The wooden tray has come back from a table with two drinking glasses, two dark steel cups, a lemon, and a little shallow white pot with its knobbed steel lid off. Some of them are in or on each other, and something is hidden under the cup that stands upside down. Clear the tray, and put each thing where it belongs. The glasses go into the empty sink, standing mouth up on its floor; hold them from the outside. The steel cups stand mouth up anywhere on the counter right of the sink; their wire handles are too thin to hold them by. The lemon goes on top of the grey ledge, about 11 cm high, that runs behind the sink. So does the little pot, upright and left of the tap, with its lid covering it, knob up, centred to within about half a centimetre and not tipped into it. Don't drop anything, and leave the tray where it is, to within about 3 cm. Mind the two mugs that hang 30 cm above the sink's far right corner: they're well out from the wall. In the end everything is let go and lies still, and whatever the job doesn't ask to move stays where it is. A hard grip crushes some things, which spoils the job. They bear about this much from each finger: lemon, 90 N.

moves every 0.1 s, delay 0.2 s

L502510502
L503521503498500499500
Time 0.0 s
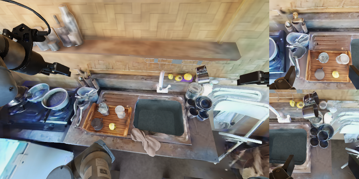C555 R599589314506588547600498490088 L418590333504589546599500490088

L507541506496500499500
L508553508494499498500
L511566511491499498500
L511569511489499498500
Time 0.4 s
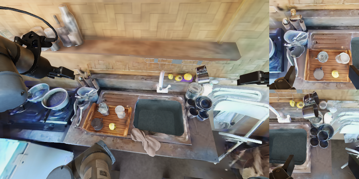C555 R599589314506588547600498490088 L419597334505590544599499490088

L513572512488499498500
L513572511488499499500
L512572511487499500500
L512572511486499501500
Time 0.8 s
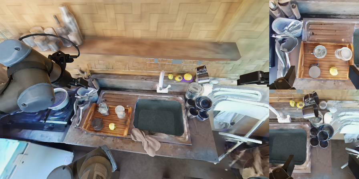C555 R599589314506588547600498490088 L424625339507595531600496492088

L511572511487499502500
L511572510487499502500
L510572509489500503500
L509572509489500503500
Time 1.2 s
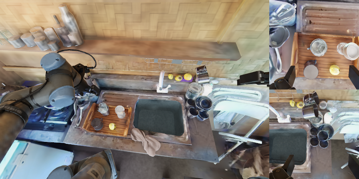C555 R599589314506588547600498490088 L428651343505599515600496494088

L507568506492500504500
L505564504493500503500
L503549502496500502500
L502537501
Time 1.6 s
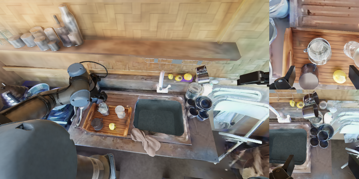C555 R599589314506588547600498490088 L431676346501600503600499494088

L501518500
L500508499
hold
hold
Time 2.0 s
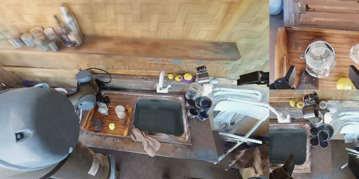C555 R599589314506588547600498490088 L432688346500600500600500494088

L500508500
L499516501
L499526501
L499528500
L500526499
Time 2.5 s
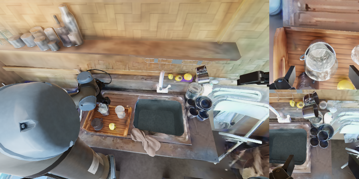C555 R599589314506588547600498490088 L432691346500600500600500494088

L500522500
L500513500
L500506500
hold
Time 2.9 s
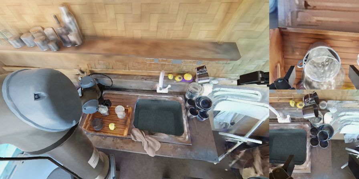C555 R599589314506588547600498490088 L432700346500600500600500494088

hold
hold
L500499500500500501460
L500499500500500501460
L500499500500500500460
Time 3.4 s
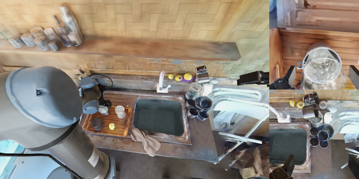C555 R599589314506588547600498490088 L432701346500600500600500494087

L500499501500500500460
L500499501500500500460
L500499501500500500460
L499500500500500500460
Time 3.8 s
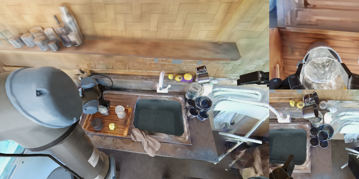C555 R599589314506588547600498490088 L432701346500600500600500494063

hold
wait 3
L500488500
L500477500
L500454500
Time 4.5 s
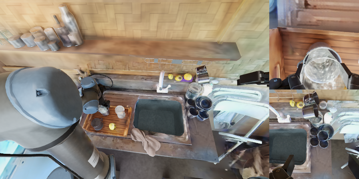C555 R599589314506588547600498490088 L432700346500600500600500494063

L500441500
L509429495
L517429490
L537441481
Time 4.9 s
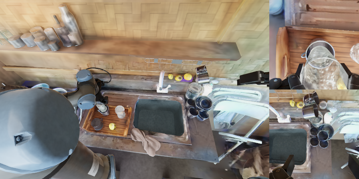C555 R599589314506588547600498490088 L432687346500600500600500494063

L549453477
L564477473
L568490475
L572510478
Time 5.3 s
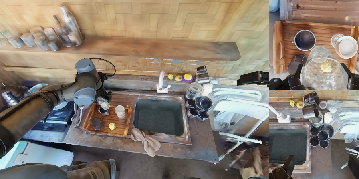C555 R599589314506588547600498490088 L446664339499600500600501494063

L571520481
L568533486
L566539488
L562546493
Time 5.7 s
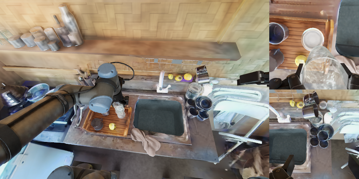C555 R599589314506588547600498490088 L471667332499600500600501494063

L560549495
L556553499
L554556500
L550560503
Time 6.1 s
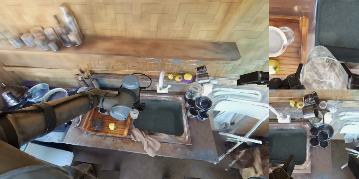C555 R599589314506588547600498490088 L494683329499600500600501494063

L548562504
L543565506
L540566506
L535569507
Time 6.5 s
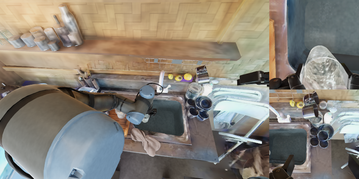C555 R599589314506588547600498490088 L512704331499600500600501494063

L532571506
L523570506
L517567504
L508552502
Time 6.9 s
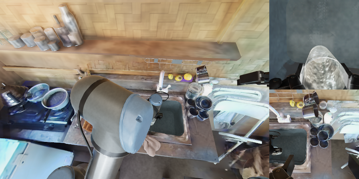C555 R599589314506588547600498490088 L524729333499600500600501494063

L504540500
L500520500
L500509499
hold
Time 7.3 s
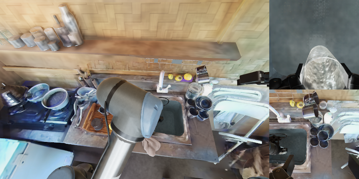C555 R599589314506588547600498490088 L528746334499600500600501494063

hold
L500502499
L500502499
L500503499
L500503499
L500504499
L500503500
L500503500
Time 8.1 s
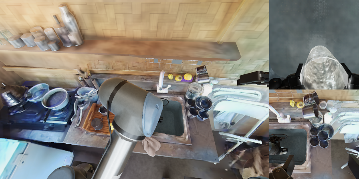C555 R599589314506588547600498490088 L528748334499600500600501494063

L500503500
L500504500
L500504500
L500504500
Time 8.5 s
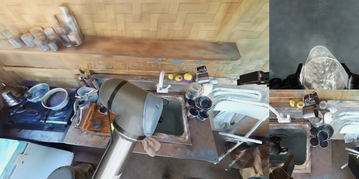C555 R599589314506588547600498490088 L528749334499600500600501494063

L500503499
L500503499
L500503500
L500504499
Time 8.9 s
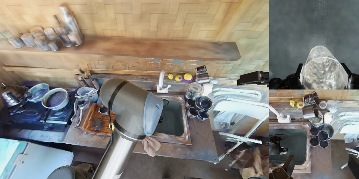C555 R599589314506588547600498490088 L528749334499600500600501494063

L500504500
L499504499
L500500500
L500500500
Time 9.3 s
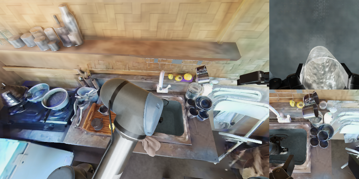C555 R599589314506588547600498490088 L528750334500600500600500494063

L500499500
hold
hold
hold
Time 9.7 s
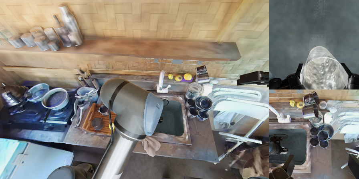C555 R599589314506588547600498490088 L528750334499600500600501494063

hold
L500499500501500500524
L500499500501500500525
L500499500501500500525
L500499500500500500520
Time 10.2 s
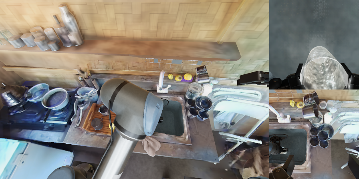C555 R599589314506588547600498490088 L528750335499600500600501494065

L500489499500500500508
L500479499
L497459497500502500500
L495446495500504500500
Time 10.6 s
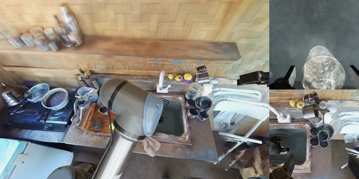C555 R599589314506588547600498490088 L528749335499600501600501494087

L485437487500508500500
L476438479500511500500
L464443471500515500500
L458448468500517500500
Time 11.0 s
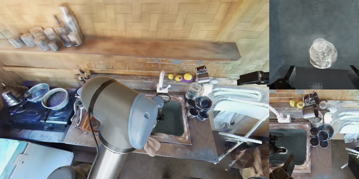C555 R599589314506588547600498490088 L525728332499600501599501488087

L451455468500519500500
L448458468500520499500
L444462471500521499500
L441464472500522500500
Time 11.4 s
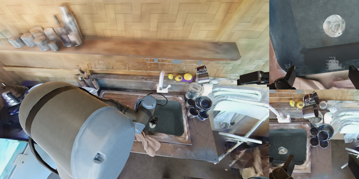C555 R599589314506588547600498490088 L509710321499600501594501466087

L438468476500523500500
L436470479500523500500
L433474484500523500500
L432476488500522500500
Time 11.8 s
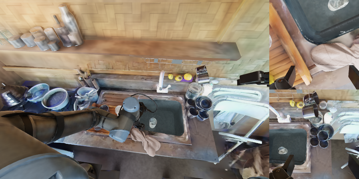C555 R599589314506588547600498490088 L488697311500600501581500442087

L430480494500522500500
L430482499500521500500
L429488506500520500500
L429491511500519500500
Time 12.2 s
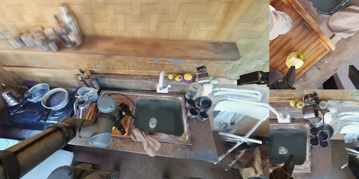C555 R599589314506588547600498490088 L463688307500600500562500421087

L430499519500518500500
L432504523500517500500
L442517527500514500500
L452527527500511500500
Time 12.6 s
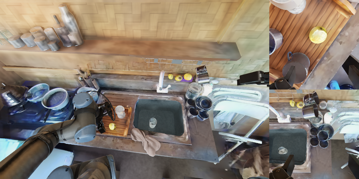C555 R599589314506588547600498490088 L438685312501600500541500409087

L473533518500507500500
L487530510500504500500
L498518501
L500508500
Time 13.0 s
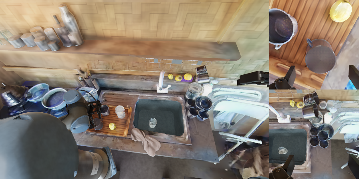C555 R599589314506588547600498490088 L422694320500600501529501404087

hold
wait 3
L501509499
L502518498
L502528497
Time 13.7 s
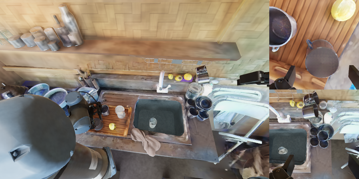C555 R599589314506588547600498490088 L422697321500600501528500404087

L501530498
L501528499
L501524499
L501513499
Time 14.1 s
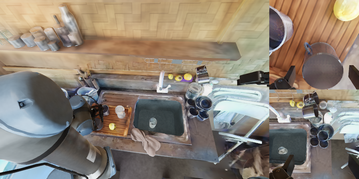C555 R599589314506588547600498490088 L422706320500600501528501404087

L500506499
hold
hold
L500500500500500500460
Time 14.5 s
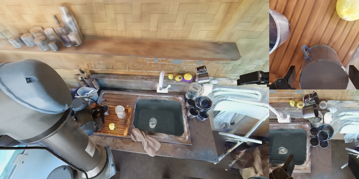C555 R599589314506588547600498490088 L422711320500600500528500404087

L500499500500500500460
L500499500500500500460
L500499500500500500460
L500500500500500500460
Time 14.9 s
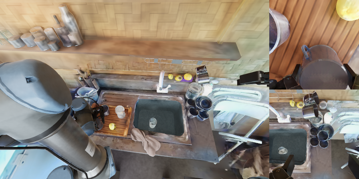C555 R599589314506588547600498490088 L422711320501600500528500404071

L500500500500500500460
R491508504502501502500 L500488500500500500460
R482515507504501504500 L500476500
R467528520510502511500 L501453500499501499490
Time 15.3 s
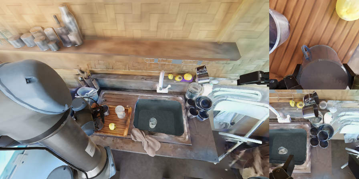C555 R599589314506588547600498490088 L422711320501600500528500404070

R459534529514503515500 L502441500499502498490
R452540539517504522500 L517439494493512490490
R451539541517504525500 L533449487488521483490
R453540541516502529500 L549464488484529474490
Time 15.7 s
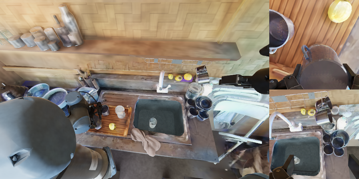C555 R587598322496581558598514488088 L423694319503600498526497403070

R454540538515501530500 L554473493484529471490
R456540532513499531500 L555483501484528467490
R456541528511498531500 L554486505484527466490
R457542521508496530500 L552490512485524463490
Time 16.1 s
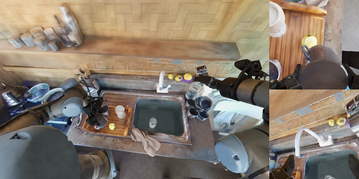C555 R570612336471561574586550492088 L440681316529592474489477403070

R456543517506495529500 L552490515486521462490
R456545510505493528500 L552491520486516460490
R455548505504493528500 L552491522486513460490
R453552495502491526500 L555491528487508461490
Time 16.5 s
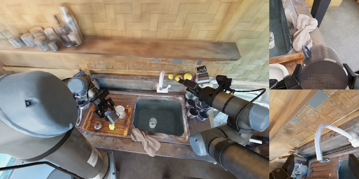C555 R554627344448537577561579503088 L459677320555564447450475417070

R451553488501491525500 L557490532487504462490
R450554479500491521500 L559489534488500467490
R450554474500492519500 L558489534489497472490
R449552469500493514500 L547491525493497482490
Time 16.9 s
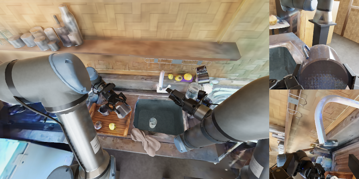C555 R537645342432514572532594512088 L479673330571523433434491426070

R449550467500494511500 L536493518496497489490
R448541476499496506500 L518496507498499495490
R449533487499498504500 L508498503
R458517504
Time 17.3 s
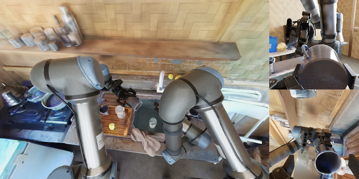C555 R518663332425501566514598514088 L495670339576501435435500424070

R469508512
R485501513
R493499505
hold
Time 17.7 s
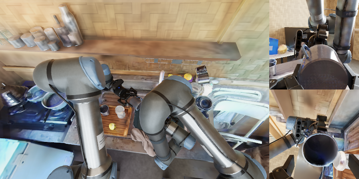C555 R504670332424500565511599513088 L496669340576499435435500424070

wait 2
R494500506
R487500512
R479500519
R477500520
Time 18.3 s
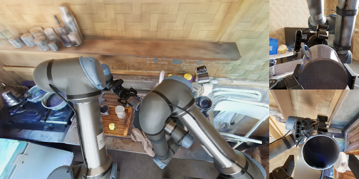C555 R502670334424500565511599513088 L496669340576499435435500424070

R479500518
R482500515
R489499509
R495499504
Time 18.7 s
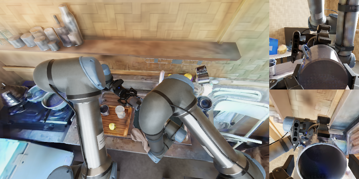C555 R495670341424500565511599513088 L496669340576499435435500424070

hold
hold
hold
R500500500500500500460
R500500500500500500460
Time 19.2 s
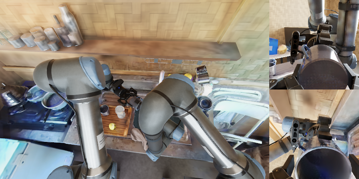C555 R493670342424500565511599513088 L496669340576499435435500424070

R500500500500500500460
R500500500500500500460
R500500500500500500460
R500500500500500500460
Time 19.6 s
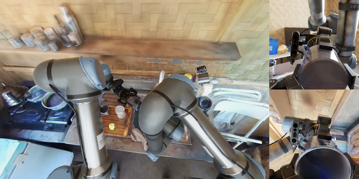C555 R493670342424500565511599513073 L496669340576499435435500424070

L500501500500500500518
L499501500500500500518
R501500500 L499500500500500500517
R501500499 L499500500500500500514
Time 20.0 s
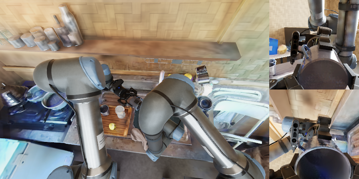C555 R493670342424500565511599513073 L496669340576499435435500424072

R510500492 L490500508500500501500
R519500486 L481500515
R542500484500501498490 L458502515499502513500
R559500486500501497490 L443504509498503524500
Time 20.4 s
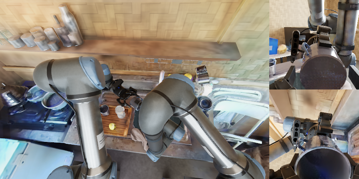C555 R495669341424500565511599513073 L494670341576499435435500424087

R575499494501503492490 L434507493497501539500
R578498501501504488490 L438508481497498543500
R580496505501506481490 L446509472498492548500
R581495504501506477490 L451509474499488548500
